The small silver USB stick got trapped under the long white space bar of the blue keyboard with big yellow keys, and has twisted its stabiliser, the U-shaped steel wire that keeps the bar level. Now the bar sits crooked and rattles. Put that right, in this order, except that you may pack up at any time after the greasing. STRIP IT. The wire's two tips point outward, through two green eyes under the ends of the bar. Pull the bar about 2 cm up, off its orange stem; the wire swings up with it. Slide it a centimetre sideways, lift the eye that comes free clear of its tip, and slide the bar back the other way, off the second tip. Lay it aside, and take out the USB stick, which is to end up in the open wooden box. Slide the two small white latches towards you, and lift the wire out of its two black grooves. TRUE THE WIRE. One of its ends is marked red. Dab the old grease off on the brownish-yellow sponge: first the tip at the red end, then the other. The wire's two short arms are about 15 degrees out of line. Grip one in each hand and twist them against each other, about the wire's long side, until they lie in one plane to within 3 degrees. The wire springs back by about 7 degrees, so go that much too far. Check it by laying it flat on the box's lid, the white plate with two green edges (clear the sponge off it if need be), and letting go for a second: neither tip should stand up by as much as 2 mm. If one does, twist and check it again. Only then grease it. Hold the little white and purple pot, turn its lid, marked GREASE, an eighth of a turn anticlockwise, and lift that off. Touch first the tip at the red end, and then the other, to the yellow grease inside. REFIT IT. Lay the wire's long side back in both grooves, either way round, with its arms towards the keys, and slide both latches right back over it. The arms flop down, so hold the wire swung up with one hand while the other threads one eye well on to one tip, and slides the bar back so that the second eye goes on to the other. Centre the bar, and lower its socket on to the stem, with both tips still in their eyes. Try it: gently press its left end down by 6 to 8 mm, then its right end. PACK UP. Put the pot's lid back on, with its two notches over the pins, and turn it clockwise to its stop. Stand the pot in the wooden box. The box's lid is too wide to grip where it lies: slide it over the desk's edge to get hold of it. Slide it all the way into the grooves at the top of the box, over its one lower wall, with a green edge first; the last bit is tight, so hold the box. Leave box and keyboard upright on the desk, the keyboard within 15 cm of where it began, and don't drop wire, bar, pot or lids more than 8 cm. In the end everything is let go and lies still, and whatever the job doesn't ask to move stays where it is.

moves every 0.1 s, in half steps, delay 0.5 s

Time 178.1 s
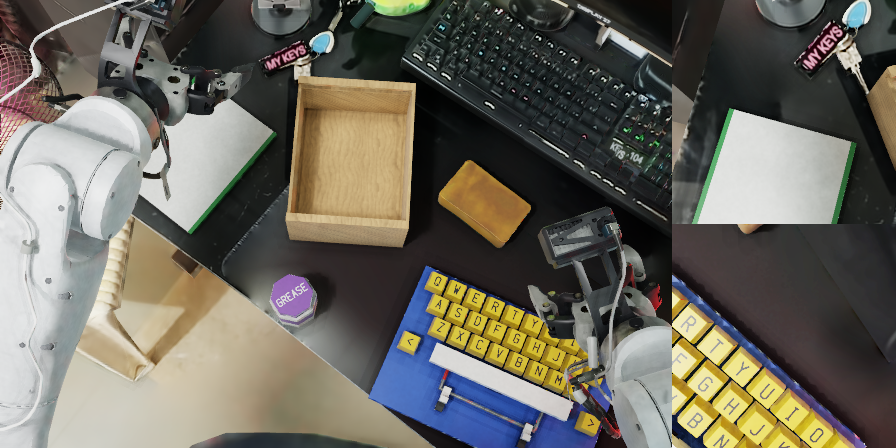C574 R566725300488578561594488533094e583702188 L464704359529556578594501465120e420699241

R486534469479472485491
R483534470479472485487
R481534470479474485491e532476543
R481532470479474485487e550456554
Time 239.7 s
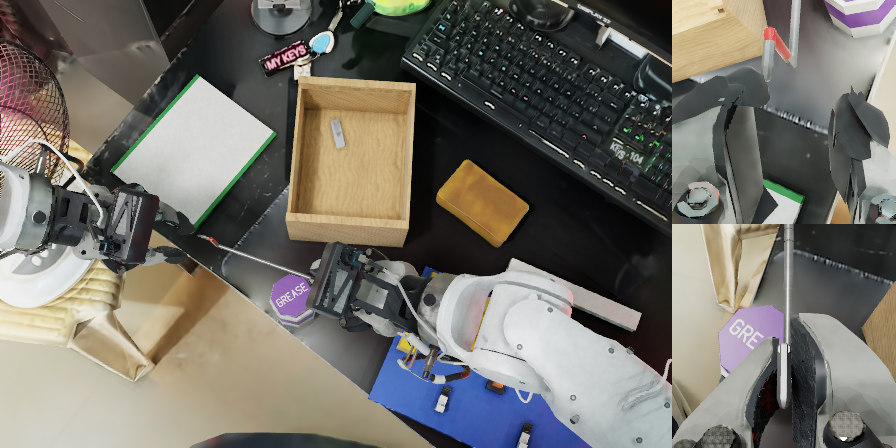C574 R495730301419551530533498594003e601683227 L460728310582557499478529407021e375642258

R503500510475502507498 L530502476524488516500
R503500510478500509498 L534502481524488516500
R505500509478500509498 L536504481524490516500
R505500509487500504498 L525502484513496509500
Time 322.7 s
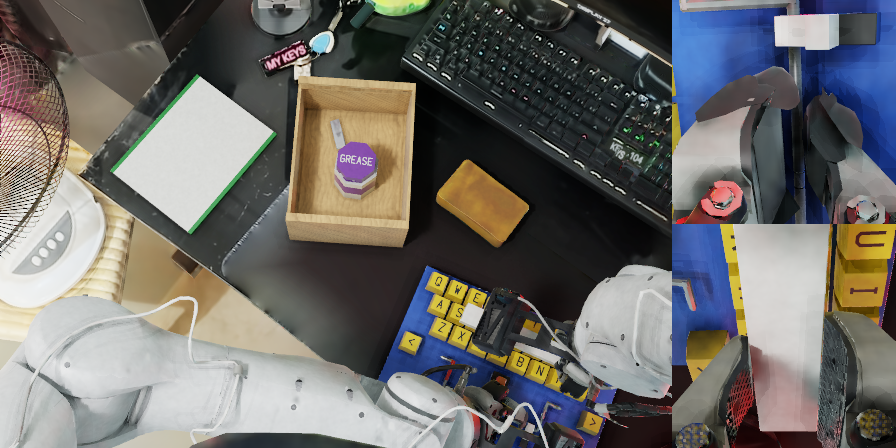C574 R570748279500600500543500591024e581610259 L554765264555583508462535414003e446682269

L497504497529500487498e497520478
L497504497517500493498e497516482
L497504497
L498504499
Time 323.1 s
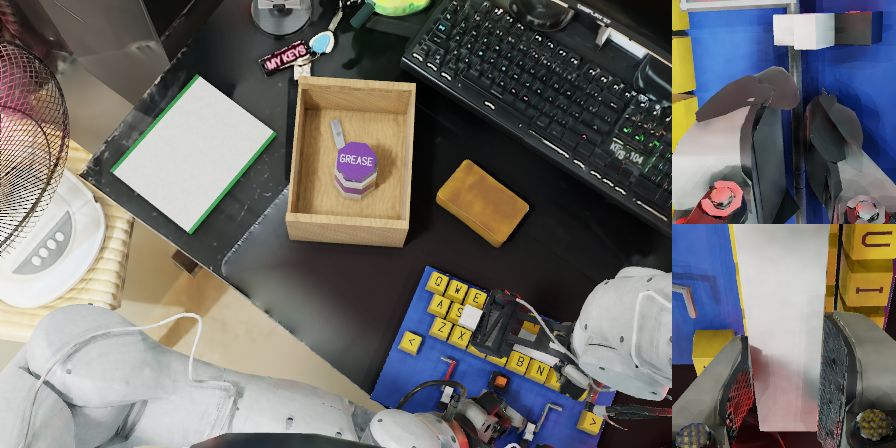C574 R570748279500600500542500591024e581609259 L554765264562574524466554423003e445684267

L498504499
L498504499
L498504499
L498504499
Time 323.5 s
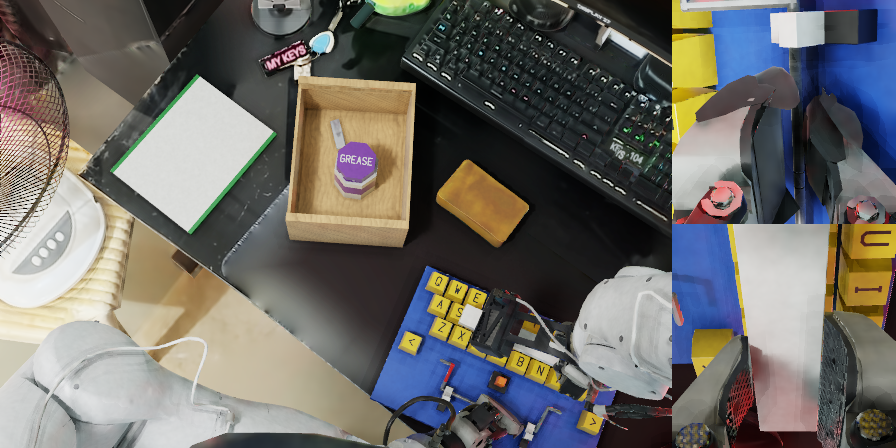C574 R570748279500600500542500591024e581609259 L554764264568564535470568434003e444687265

L498504499
L498504499
L498504499
L498504499
L498504499
L498504499
R491506478501500504490 L498504499
R482512453504498507490 L498504499
R478518435503498510490 L498504499
R480516439500498508490 L498504499
R487512458 L498504499
R490518474e516518499 L498504499
R491526484501500502490e516528504 L498504499
R492522488 L498504499
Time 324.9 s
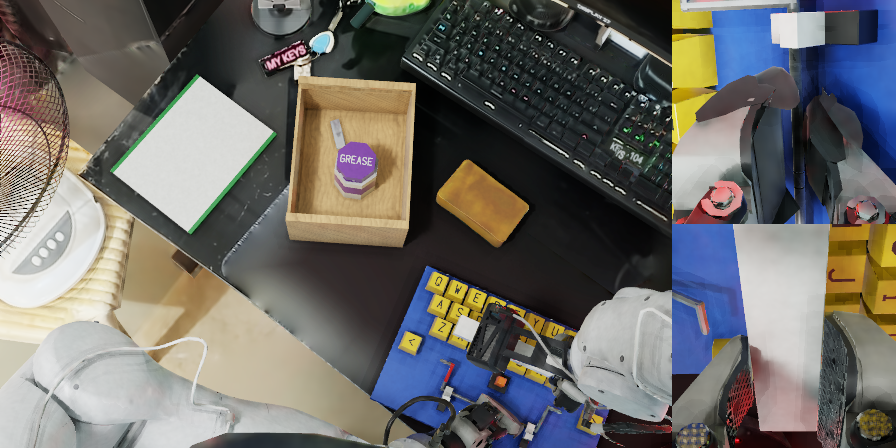C574 R567750273497600503541499591024e582610258 L554764264568564535470568433003e444687264

R496516495 L498504499
R496508501 L498504499
R492504500 L498504499
R490502501 L498504499
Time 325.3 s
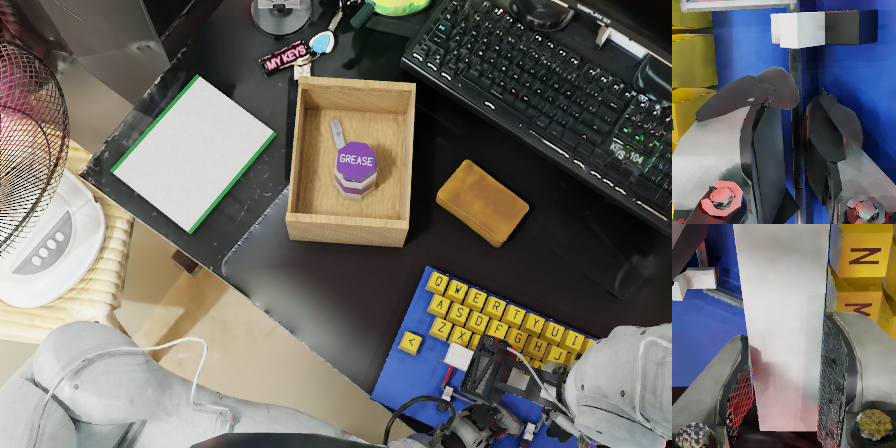C574 R565753268495600503541499591024e584612258 L554764264568564535470568433003e444687264

R490502501 L498504499
R489502503 L498504499
R485502505 L498504499
R487500504 L498504499
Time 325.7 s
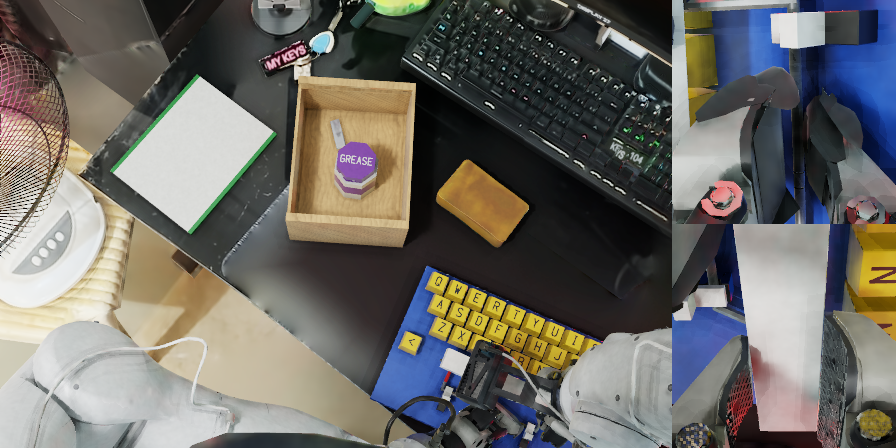C574 R564755267494600503541500591024e585615259 L554764264568564535470568433003e444687264

R489500503 L498504499
R487500506 L498504499
R487502506 L498504499
R492502502 L498504499
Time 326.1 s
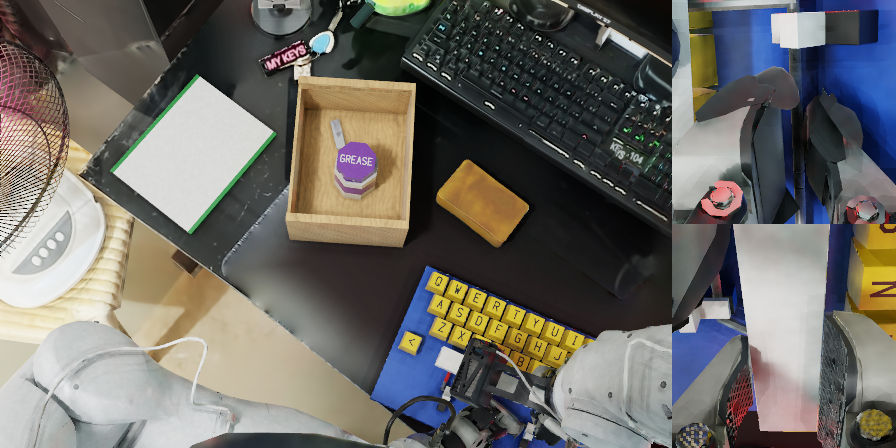C574 R563755268495600503541500591024e584615259 L554764264568564535470568433003e444687264

L498504499
L498504499
L498504499
L498504499
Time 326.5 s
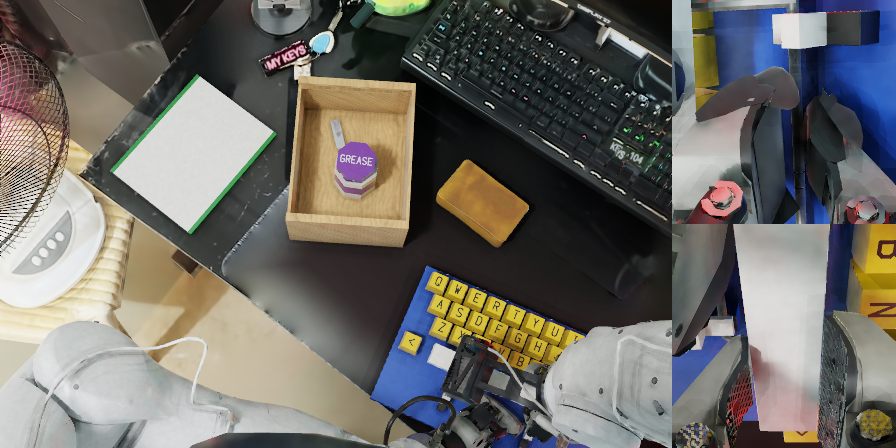C574 R560755269495600503541500591024e583615260 L554764264568564535470568433003e444687264

L498504499
L498504499
L498504499
L498502499
L498502499
L498504499
L498504499
L498504499
R496500501498500499490 L498504499
R496502501496500493490 L498502499
R497502503495500491490 L498502499
R497502503495500491490 L498504499
R499502502498500494490 L498504499
R502500499 L498504499
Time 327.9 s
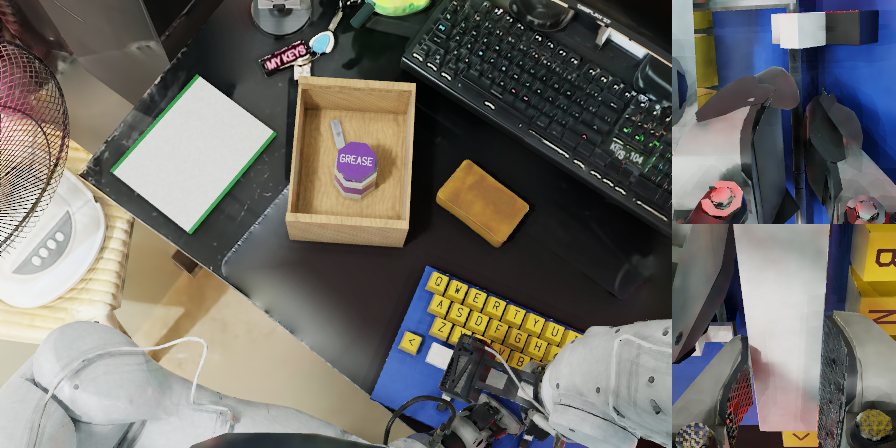C574 R560755269495600502541500591024e582616260 L554764264568564535470568433003e444687264

R506500498 L498502499
R508500498 L498502499
R511498497 L498504499
R515498495 L498504499
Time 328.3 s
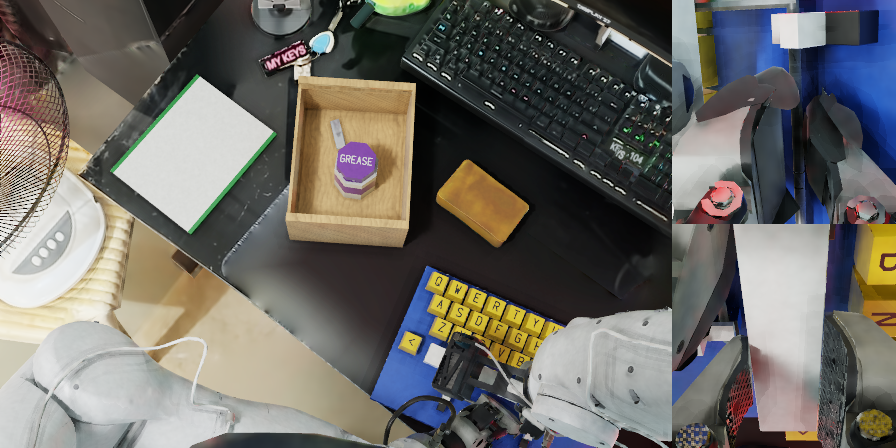C574 R560756269501600499541500591024e580616262 L554764264568564535470568433003e444687264

R515498495 L498504499
R513500496 L498502499
R510500499 L498502499
R510500499 L498504499
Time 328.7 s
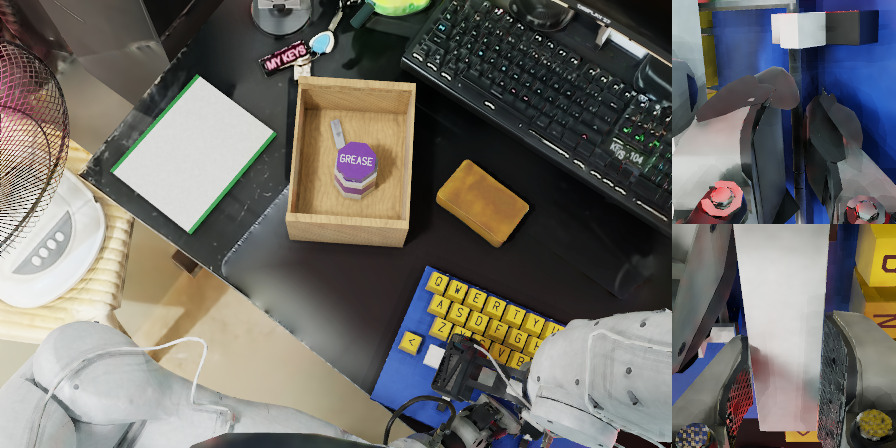C574 R560756269500600500541500591024e580616262 L554764264568564535470568433003e444687264

R510500499 L498504499
R510500499 L498504499
R510500499 L498502499
R506500500 L498502499
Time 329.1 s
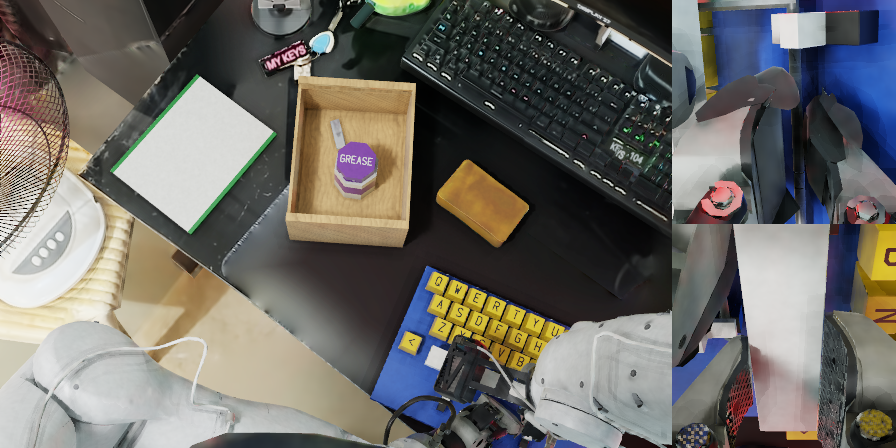C574 R561756268500600500541500591024e580616261 L554764264568564535470568433003e444687264

R504500501 L498504499
L498504499
L498502499
L498502499
L498504499
L498504499499500502514
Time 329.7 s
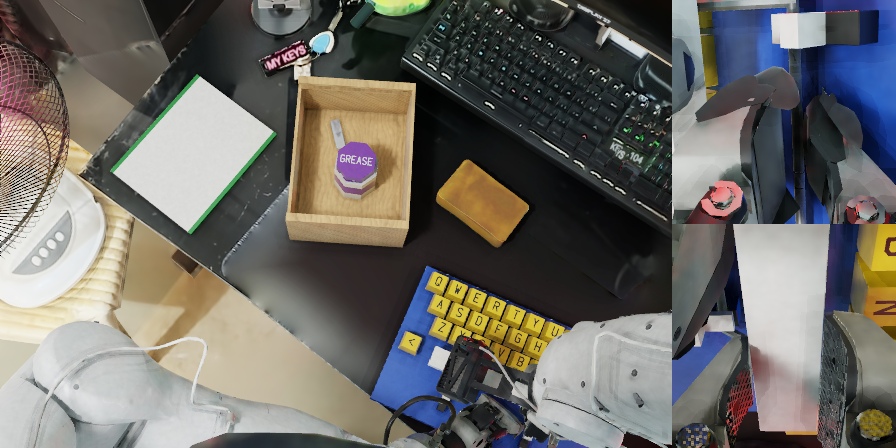C574 R562756268501600500541500591024e580616261 L554764264568564535470568433003e444687264

L498504499499500502508
L497504497501500502505
L494506495
L494506495
L494506495
L469492493
L444476488
